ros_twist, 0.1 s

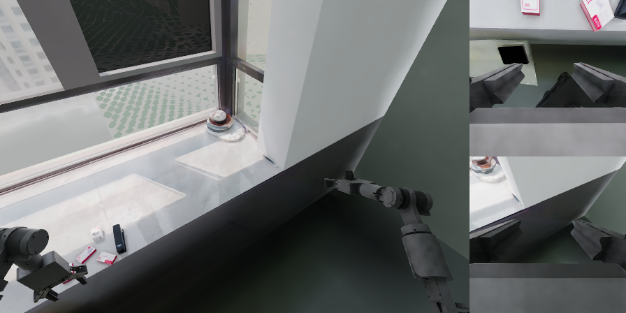R 753 -454 237, 76 0 -65, 2 -100 3, 74. L 361 551 106, -1 -1 -100, 58 -81 0, 74. Base. Camera 105 -2 970, 74 -1 -68, 0 -100 1

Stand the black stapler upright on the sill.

right_twist: {linear: {x: 0.000, y: 0.000, z: 0.000}, angular: {x: 0.00, y: 0.00, z: 0.00}}
right_gripper: {position: 0.074}
left_twist: {linear: {x: 0.000, y: 0.000, z: 0.000}, angular: {x: 0.00, y: 0.00, z: 0.00}}
left_gripper: {position: 0.074}
cmd_vel: {linear: {x: 0.050, y: 0.011}, angular: {z: -0.08}}
